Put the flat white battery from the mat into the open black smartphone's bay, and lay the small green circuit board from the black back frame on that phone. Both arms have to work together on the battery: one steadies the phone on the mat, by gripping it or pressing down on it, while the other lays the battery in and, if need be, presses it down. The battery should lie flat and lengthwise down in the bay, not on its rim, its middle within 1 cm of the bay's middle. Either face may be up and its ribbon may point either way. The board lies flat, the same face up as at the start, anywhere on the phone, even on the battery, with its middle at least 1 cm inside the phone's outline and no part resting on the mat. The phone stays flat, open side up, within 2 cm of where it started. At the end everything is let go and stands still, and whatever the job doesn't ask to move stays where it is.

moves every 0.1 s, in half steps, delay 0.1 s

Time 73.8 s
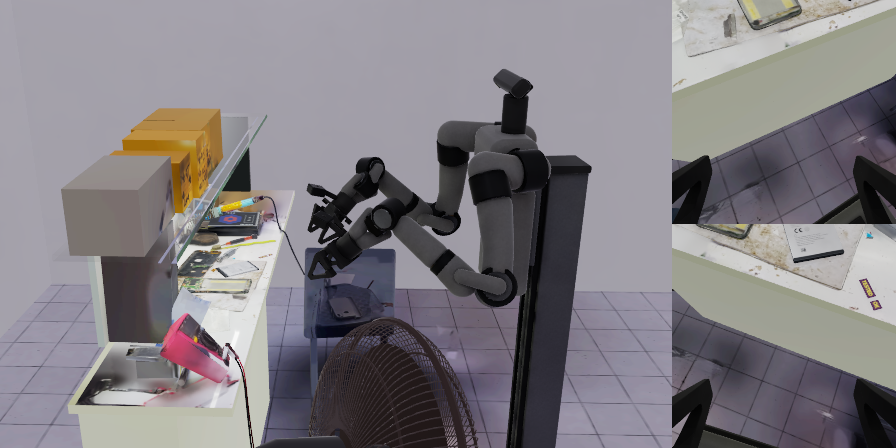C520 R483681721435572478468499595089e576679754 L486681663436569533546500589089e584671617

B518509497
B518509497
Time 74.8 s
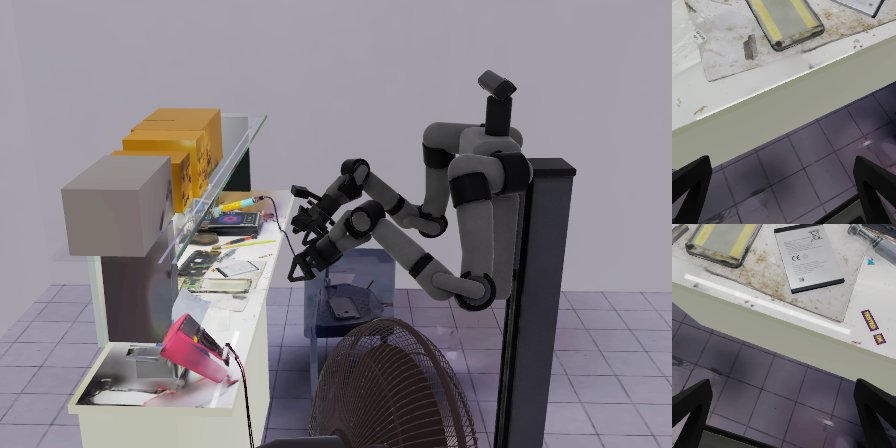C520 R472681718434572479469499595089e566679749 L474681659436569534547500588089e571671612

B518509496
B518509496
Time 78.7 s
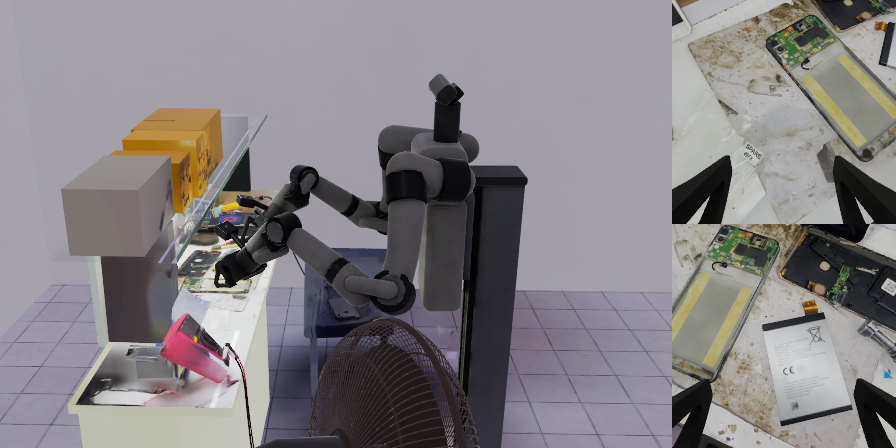C520 R437685710436573476465500594089e536674745 L429686659444568547563499578058e525663596

R480510506502484500500e493466540 L439500543502520504484
R478512510502486502500 L439498553504520504483
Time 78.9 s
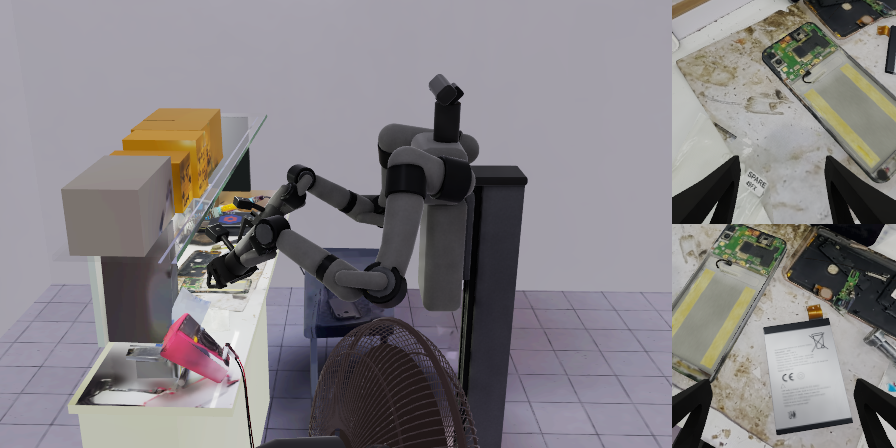C520 R435687709438573471459501591089e535671749 L424688662447568550568499574050e520659597

R478512510502486502500 L441498553504520504490
R482512510502486500494 L441498553502520506484
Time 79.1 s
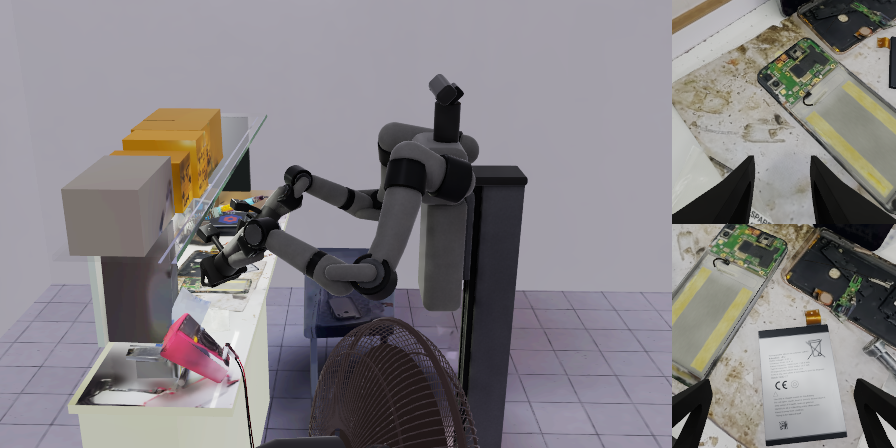C520 R433689710439573468455501589089e534668753 L418689666450567554572498569035e515656599

R484510510502488500494 L439498555502522506484
R486508510502490502500 L445496555504520504491
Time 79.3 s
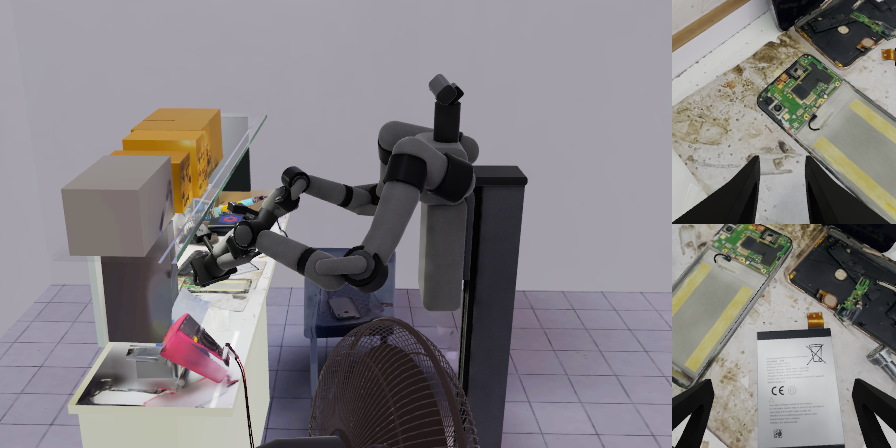C520 R432690710442573465451502587085e533665756 L412691670452566558577499564023e510653603

R490504506 L467490541504512502500
R494506504 L475492537502512504490
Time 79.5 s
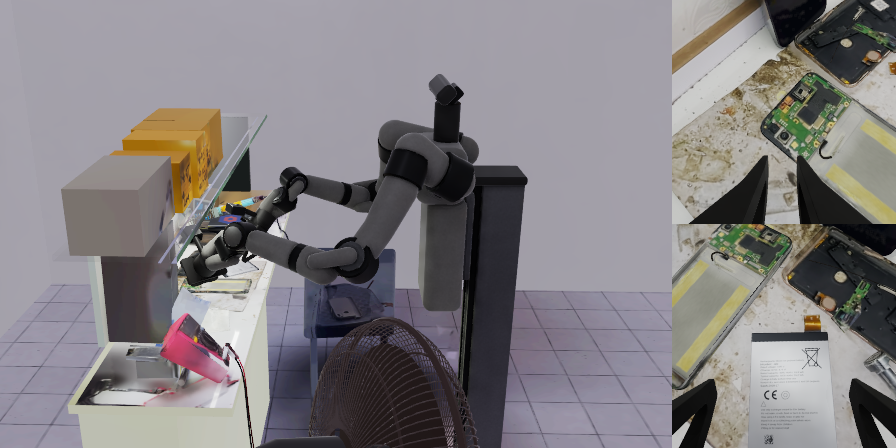C520 R431692711442573464448501586083e533663757 L407692673455566561580499560018e506650607

R496506502 L475502535502512502490
R496508502 L473502533502512502495
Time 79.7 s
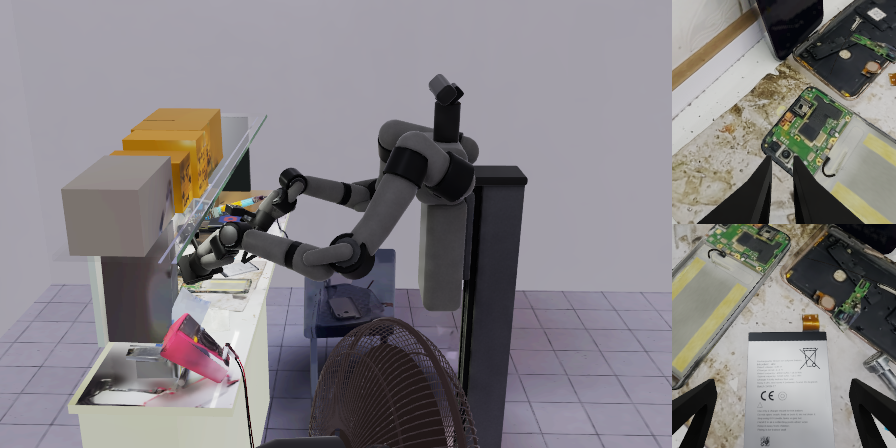C520 R430692711442573464448501585083e533663758 L404692676457565562582499558009e504649610

R498506504 L479494532502510502500
R498506504 L483490526502508504500
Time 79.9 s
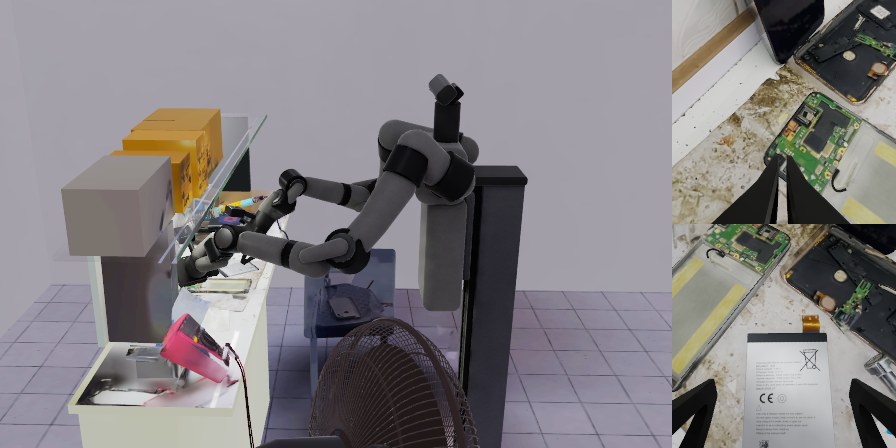C520 R430693711442573464448501585083e533663758 L402694678459565564584499555005e502648614

R498506502 L490494520
R500508502 L496502512
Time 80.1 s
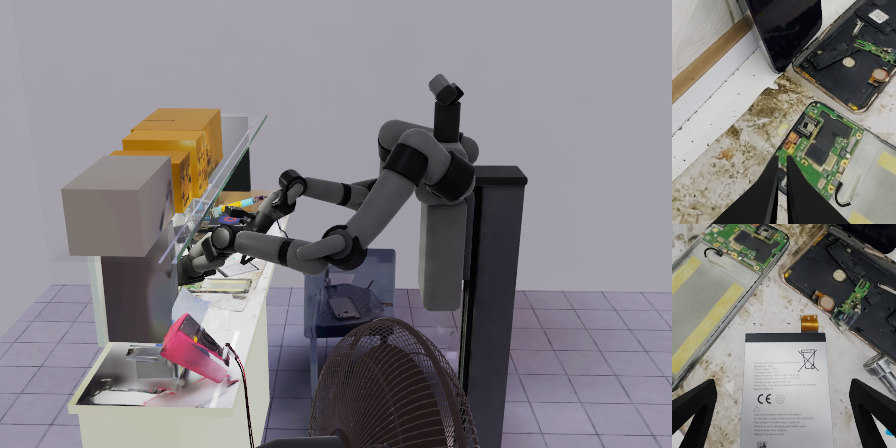C520 R430693711442573464448501585083e533663758 L401694680460564565585499553005e501647616

R500508502 L496506508
R500508502 L498508510
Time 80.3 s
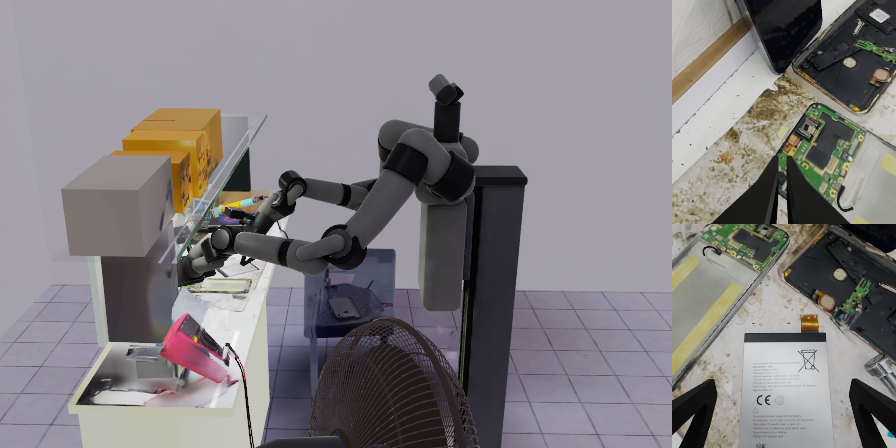C520 R429694711442573464448501585083e533663758 L400695680460564565585500553005e501647616

R502512502 L498506510
R502510502 L498504510
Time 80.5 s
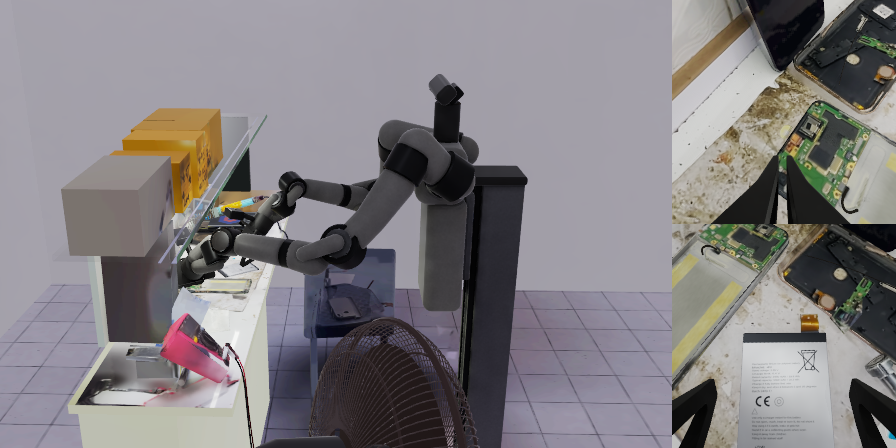C520 R429695711442573464448500585083e533663758 L400696680459564565585500553005e501647617

R500504504 L500502506
L500498506
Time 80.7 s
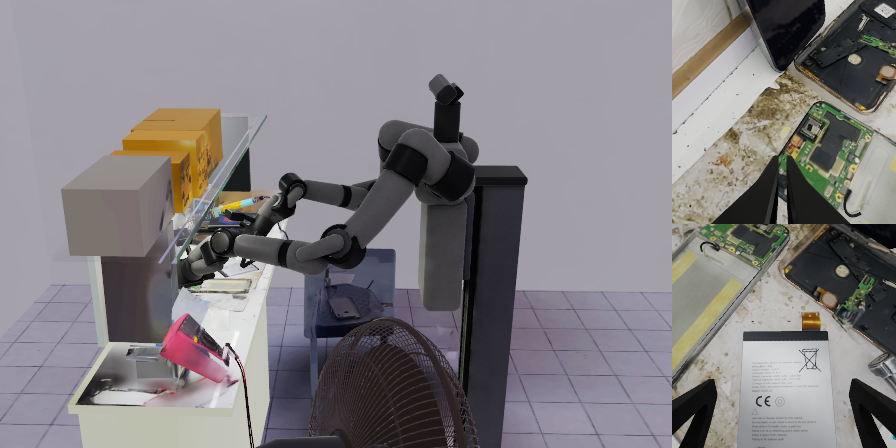C520 R429695711442573464448501585083e533663758 L400697680459564565585500553005e501647617

L500494508
L500494508
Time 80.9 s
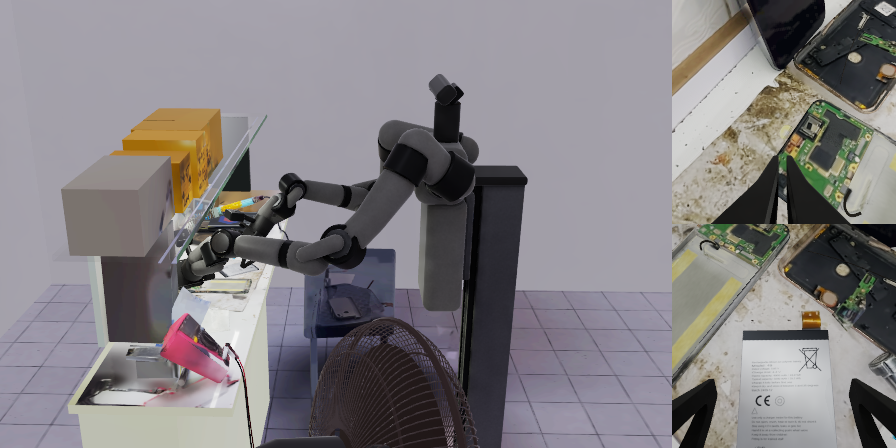C520 R429696711442573464448501585083e533663758 L400697680459564565585500553005e501647617

L500494508
L500496506
hold
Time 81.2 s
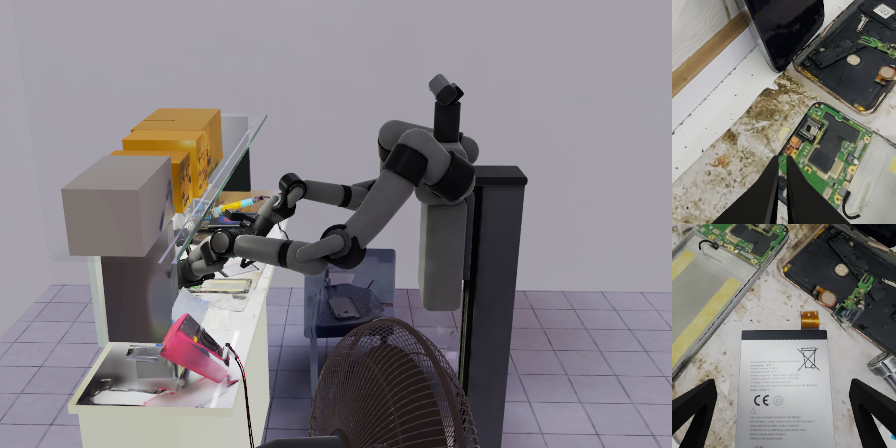C520 R429696711442573464448500585083e533663758 L400696681460564565585500553005e501647618

hold
hold
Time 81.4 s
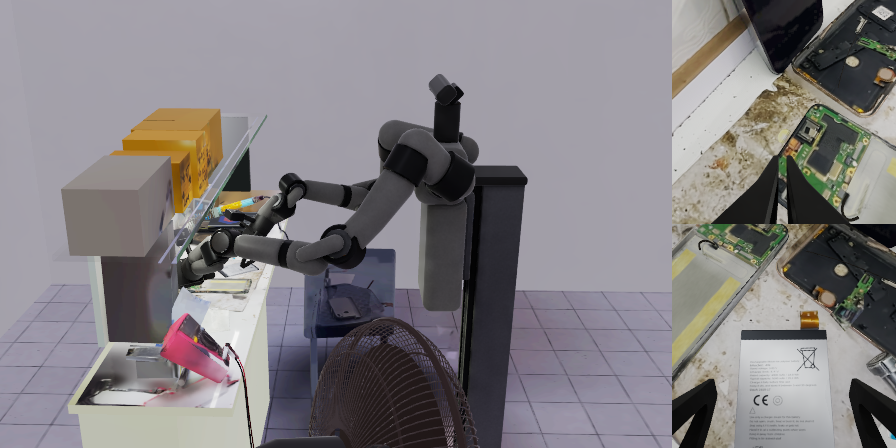C520 R429696712442573464448500585083e533663758 L400696681460564565585500552005e501647618

hold
R502508500 L504504498
R502516500 L506508496
R504520500 L508512494
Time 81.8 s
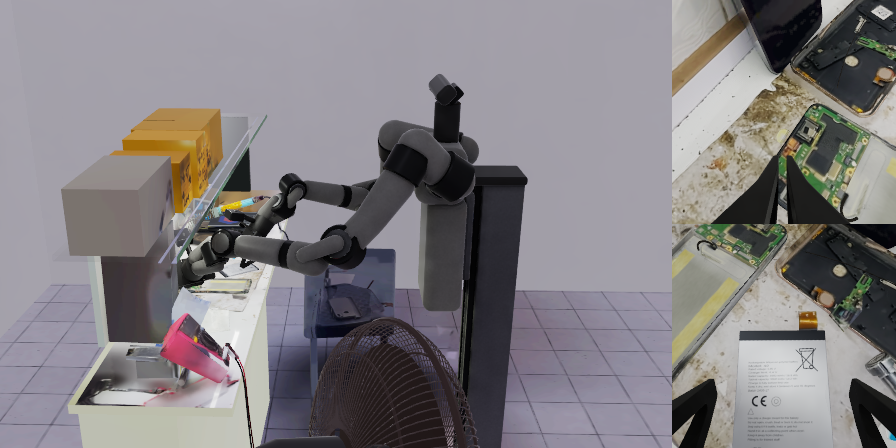C520 R429696712441573464448500585083e534663758 L400697681460564566585500552005e501648618

R504514500 L506508494
R500510500 L502510492
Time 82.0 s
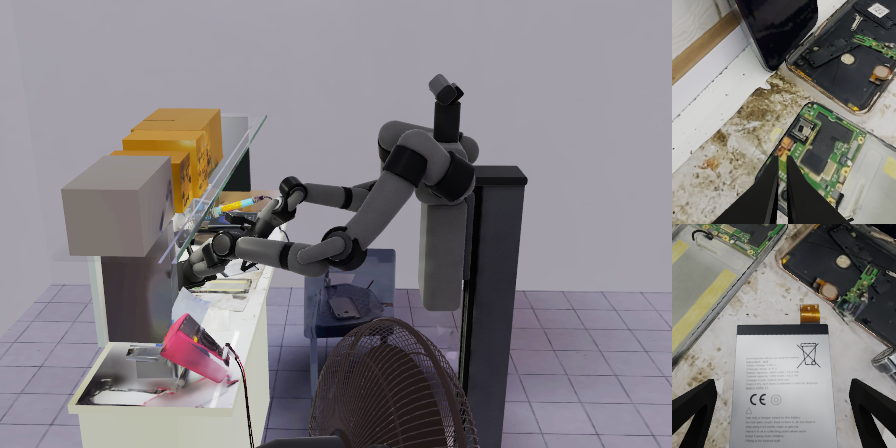C520 R430698712442573464448500585083e534664758 L401698682460563566585499552005e501648618

R500512498 L502512494
R502516498 L502514496
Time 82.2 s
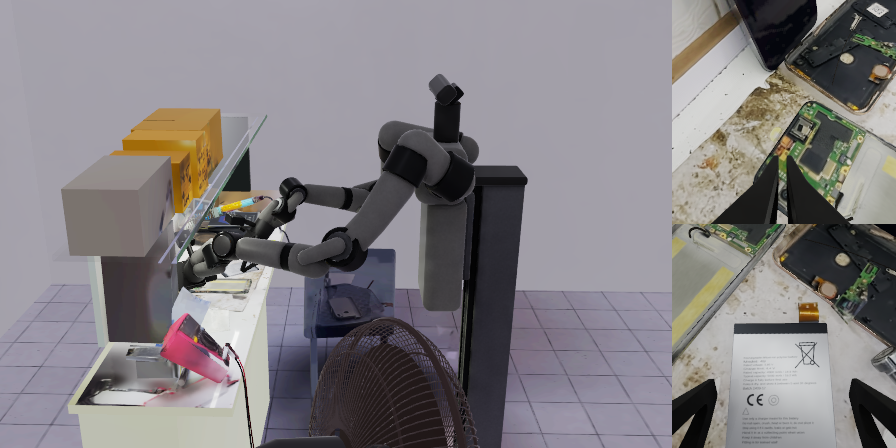C520 R429699712441573464448500585083e534664758 L401698682460563567586499552005e501649617

R502510498 L502512494
R502504498 L502508494
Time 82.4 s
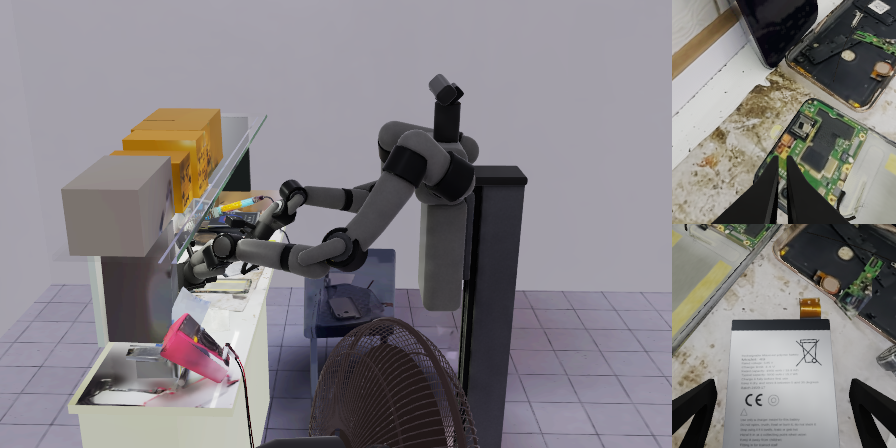C520 R429701712442573464448500585083e535664758 L401698681460563567586500552005e502649617

L502508494
R502500498500500498474 L502508494
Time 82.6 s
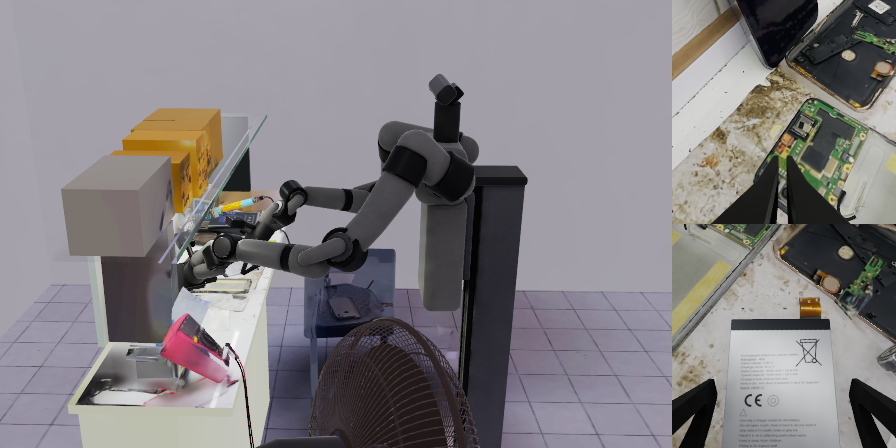C520 R429701712441573464448500585083e535664758 L401698681460563567586500552005e502649617

R502500498500500498474 L502508494
R500500498500500500486 L502508494
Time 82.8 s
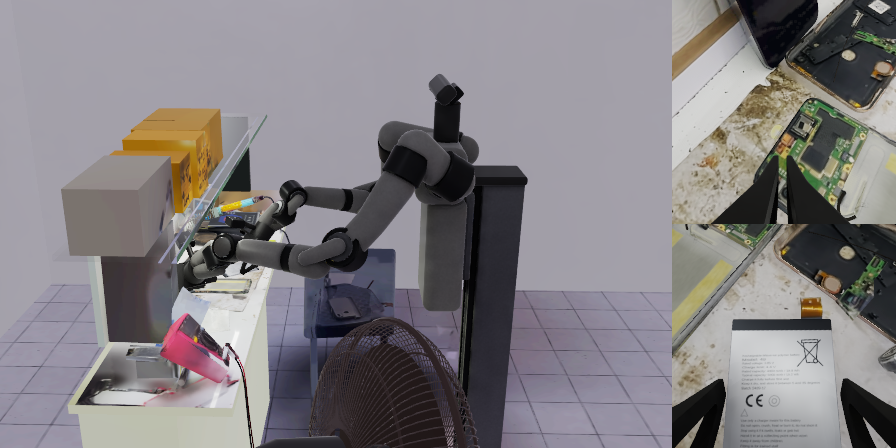C520 R429701712442573464448500585070e535664758 L401698681460563567586500552005e502649617

R500500498500500500492 L502506496
R502500498500500498492 L502504496
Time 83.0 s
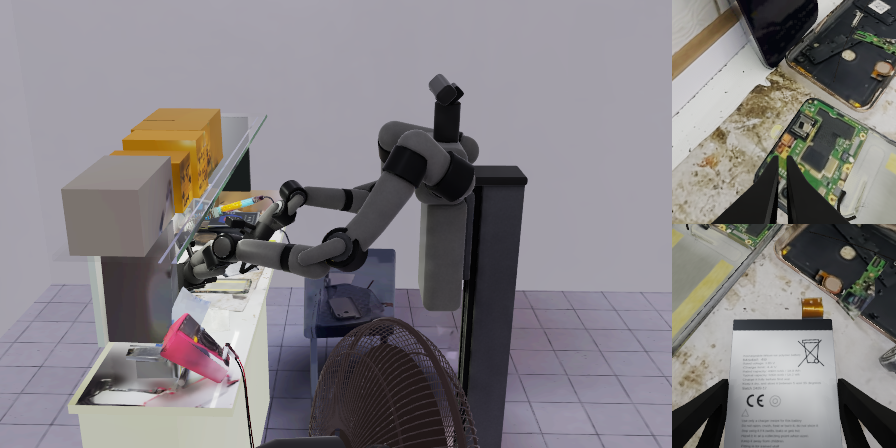C520 R429701712442573464448500585067e535664758 L401698681460563567586500552005e502649617

R502500500500500498492 L500504498
hold
L500504498
L502502498
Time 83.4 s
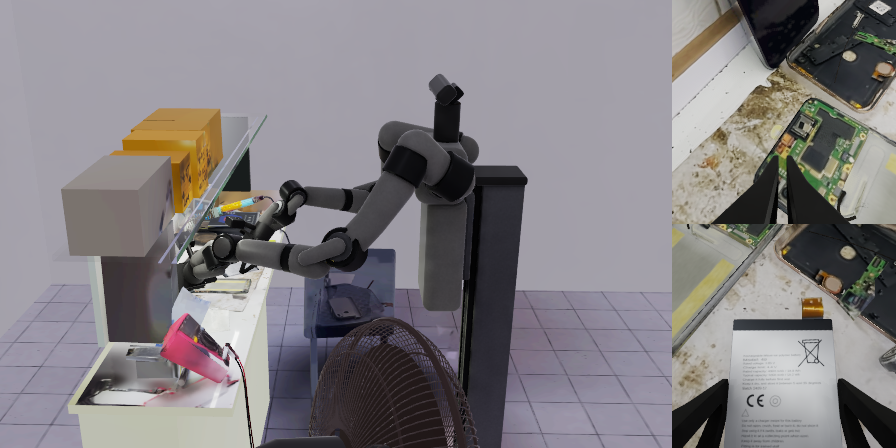C520 R429701712442573464448500585067e535664758 L401698681460563567586500552005e502649618

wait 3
R500478498 L502504498
R500454496 L502504498
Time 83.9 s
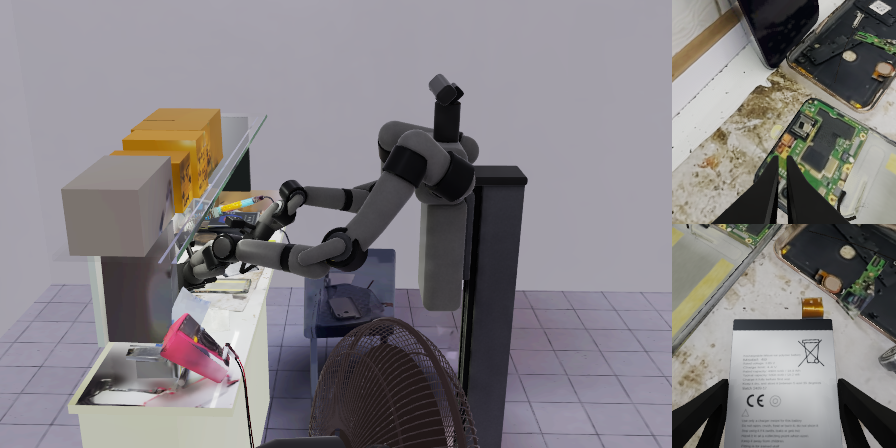C520 R430701712442574464448500585067e534664758 L401698681460563567586500552005e502649618

R493450476500512502490 L502504498
R483454458498526506490 L502504498
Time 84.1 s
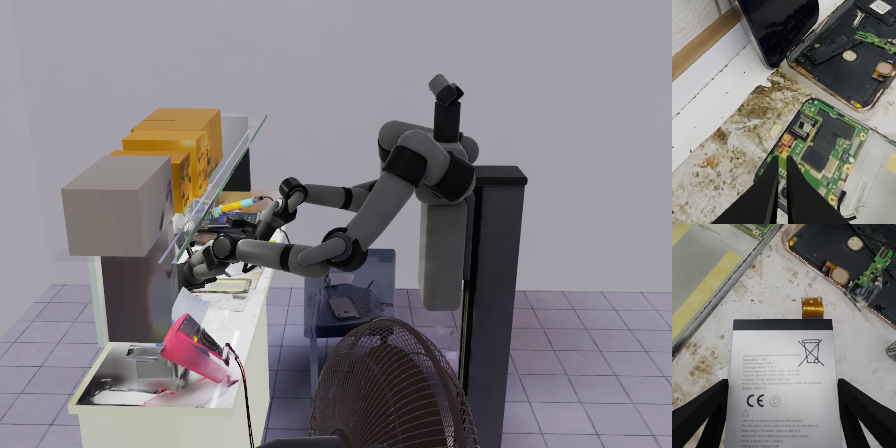C520 R431700712444576466449501586067e533664756 L401699681460563567585500552005e502649618

R481464434494530506490 L502504498
R484476428494532506490 L502504500
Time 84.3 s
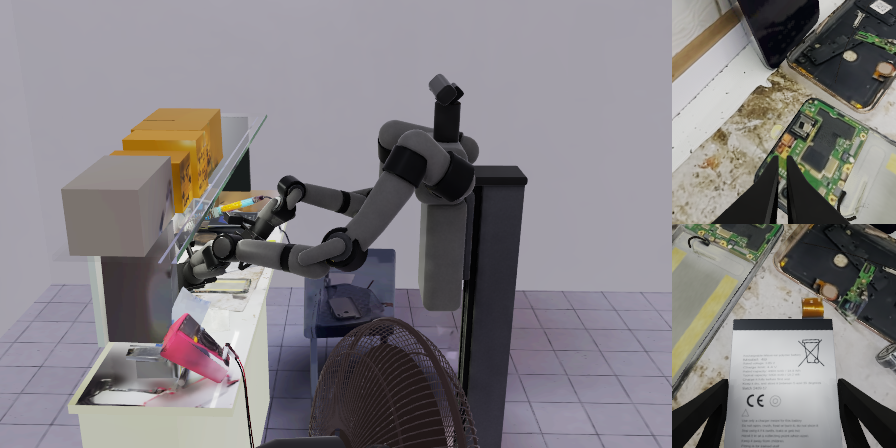C520 R429696708440575473458499591067e531668749 L401699681460563567585500552005e501649618

R487488434496532504490 L502504500
R489490434496532502490 L502504500
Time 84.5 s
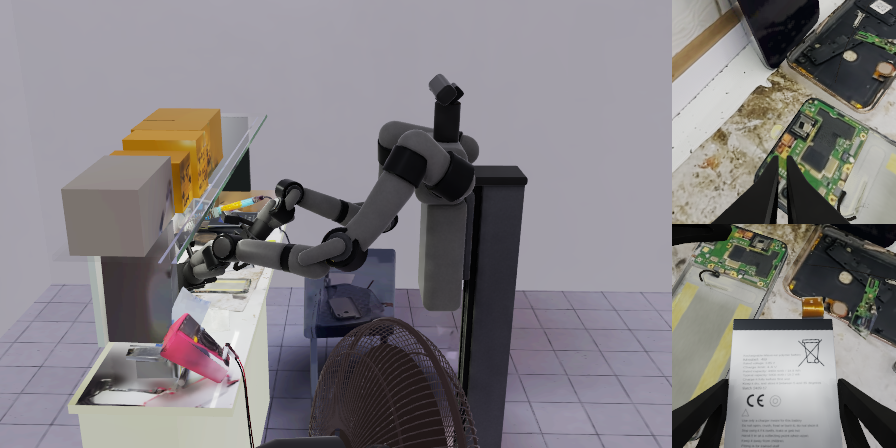C520 R428694702436574480469499595067e530674738 L401699681460563567585500552005e501649618

R487490438496534502490e501534344
R487486440494532504490
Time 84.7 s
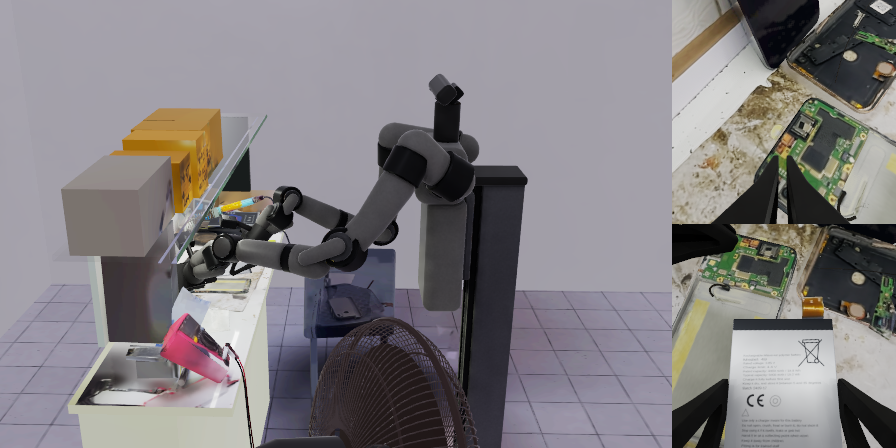C520 R427695697434574488480498598067e529678725 L401699681460563567585500552005e501649618

R493488454492520502490
R493490468494518502490
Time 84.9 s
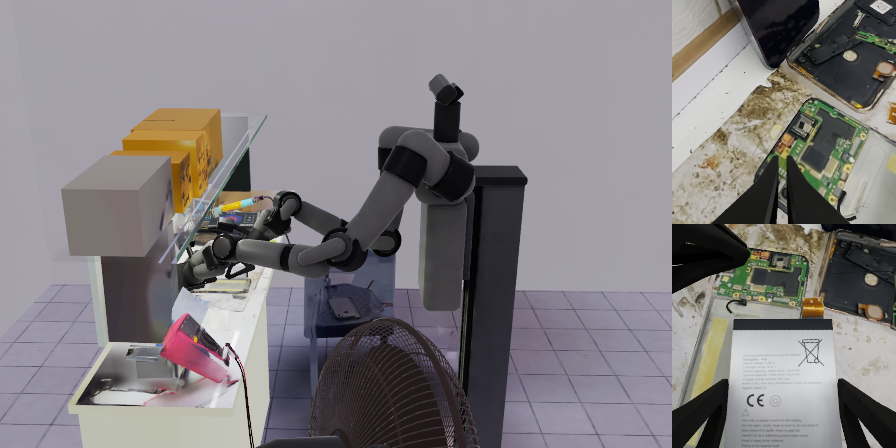C520 R427695691433574493488499599067e530680712 L401699681460563567585500552005e501649618

R492492478498522502490
R491494476498520502490
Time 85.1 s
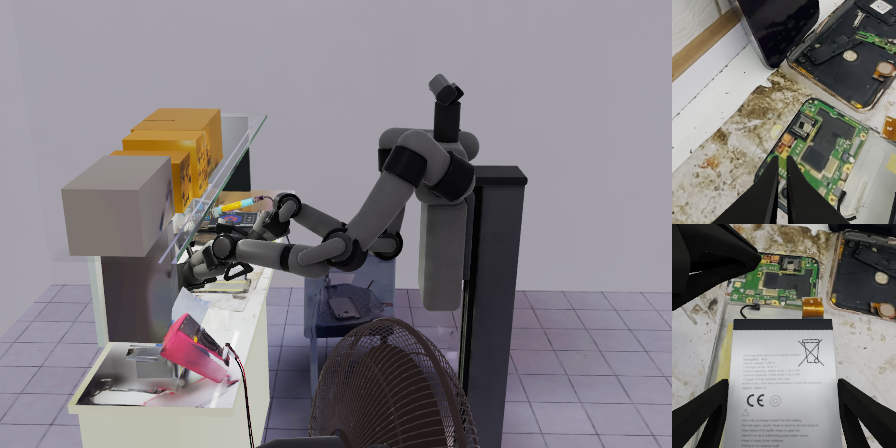C520 R426695689433575497495499600067e530680705 L401699681460563567585500552005e501649618

R491488474496516504490
R492488492498512504490
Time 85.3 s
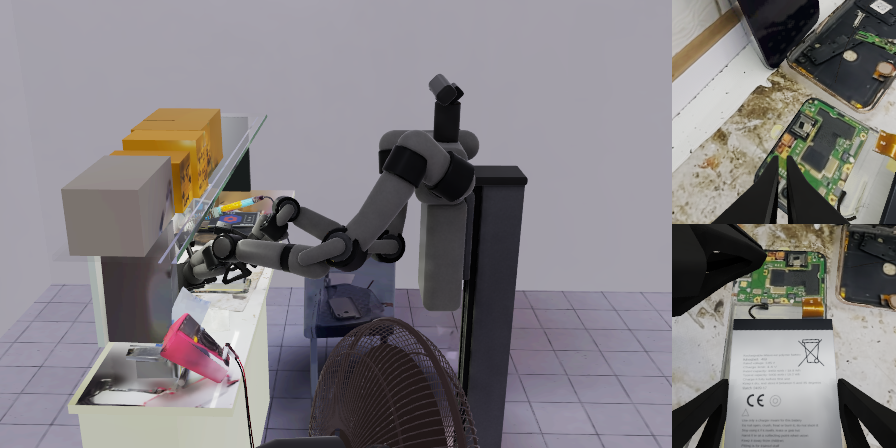C520 R426695686434575501500499600067e531679698 L401699681460563567585500552005e501649618

R494496496498506504490
R492502502
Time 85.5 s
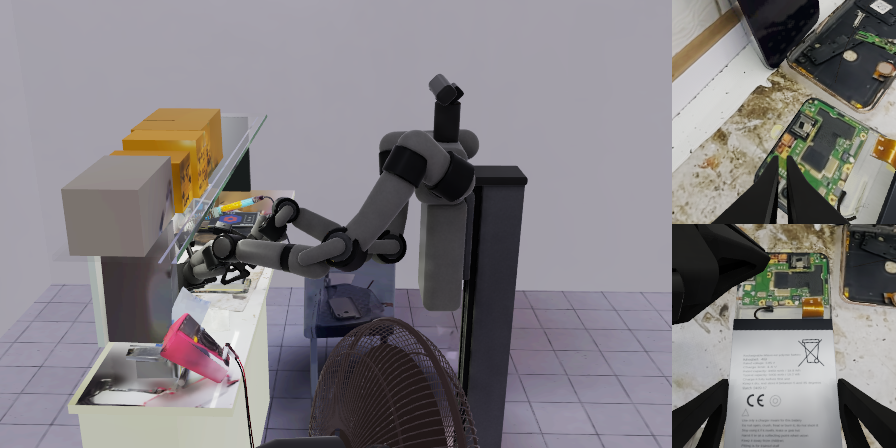C520 R426695685434575502503500600067e531678694 L401699681460563567585500552005e501649618

R494506502e512498478
R494506502e513496474
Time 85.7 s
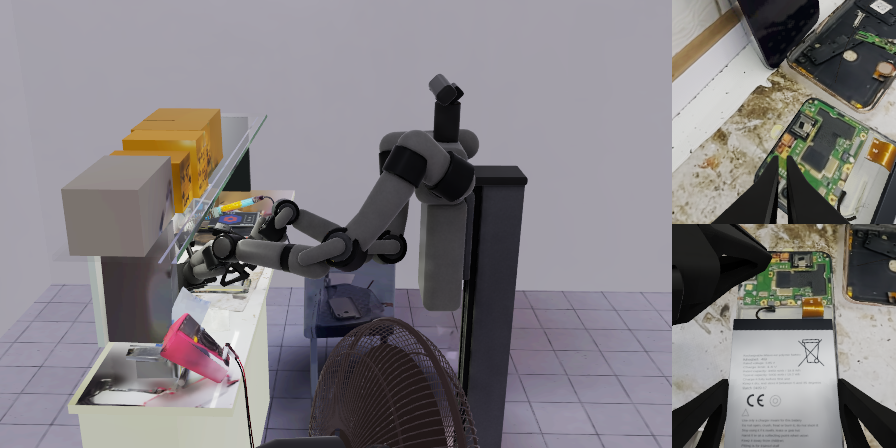C520 R426696685434575503503499600067e532678693 L401699681460563567585500552005e501649618

R496504496496502504490
R494498498
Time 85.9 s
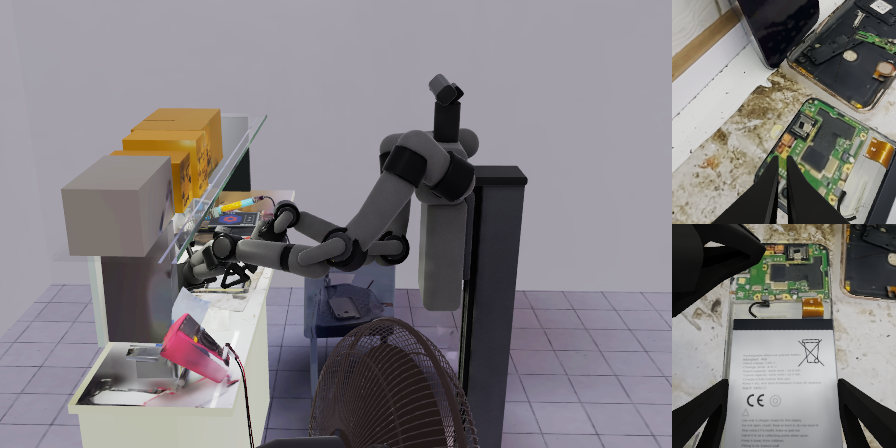C520 R426698685434575503504499600067e533678691 L401699681460563567585500552005e501649618

R494492502
R492490504
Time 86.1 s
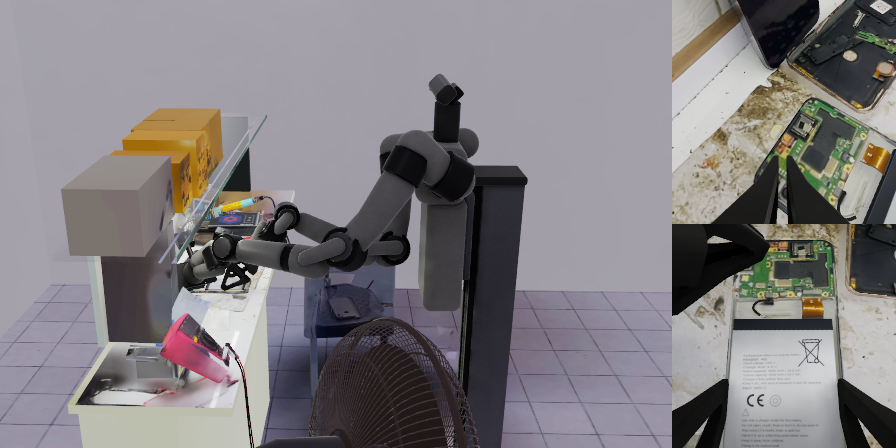C520 R426699684434575503504499600067e533678691 L401699681460563567585500552005e501649618

R494490504
R494490504
R492490504
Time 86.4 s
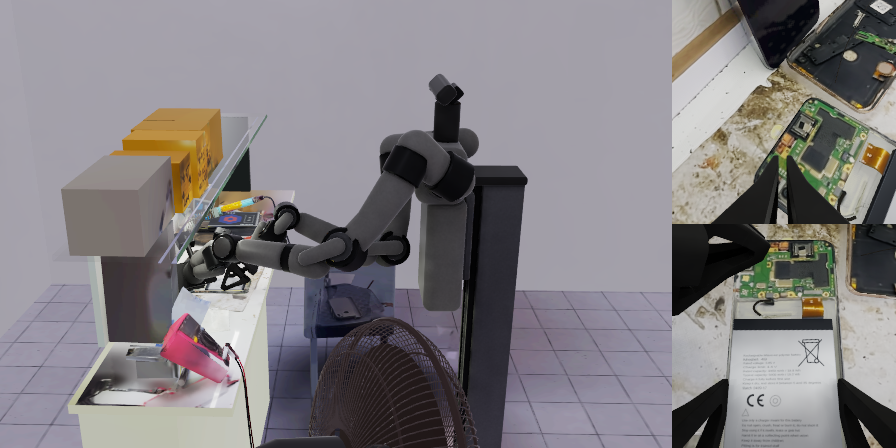C520 R426699684434575503504499600067e533678691 L401699681460563567585500552005e501649618

R496492502
R498494502
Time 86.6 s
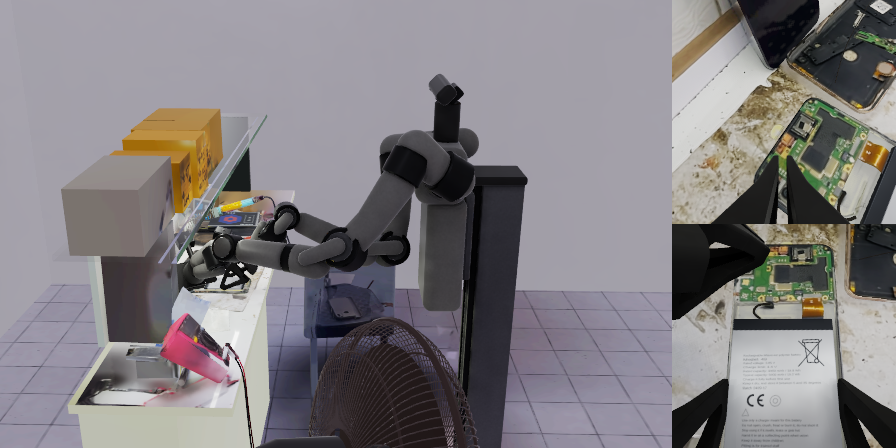C520 R425698684433574503504500600067e533678691 L401699681460563567585500552005e501649618

R498496504
R498496502
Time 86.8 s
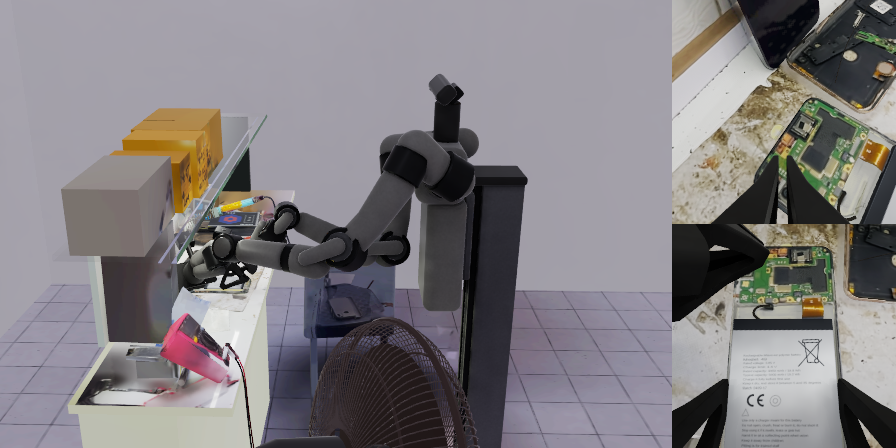C520 R425698684433574503504500600067e533678691 L401699681460563567585500552005e501649618

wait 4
R496504500
R494508500
R496510498500502500490
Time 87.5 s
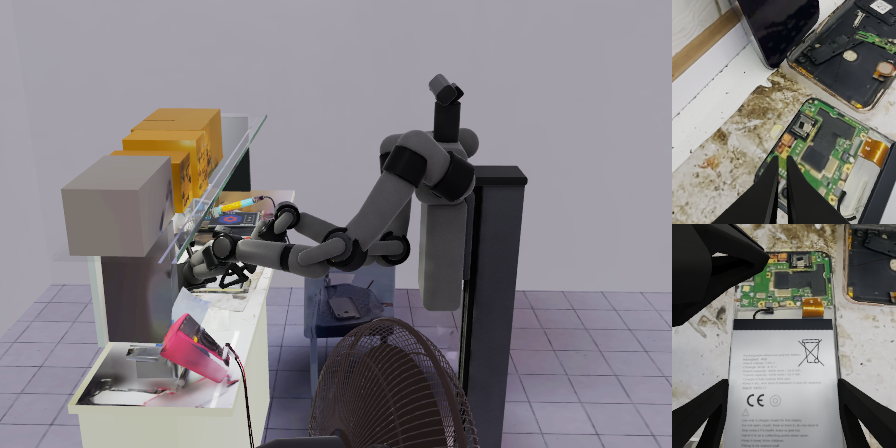C520 R425698684432573503504500600067e533678691 L401699681460563567585500552005e501649618

R500514498e508494478
R502516500e509494476
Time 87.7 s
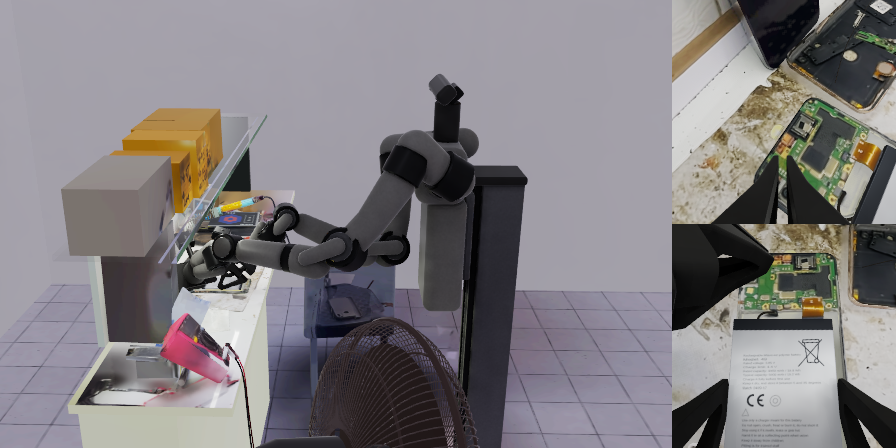C520 R424698684431573503505500600067e533678690 L401699681460563567585500552005e501649618

R506518494
R504510494
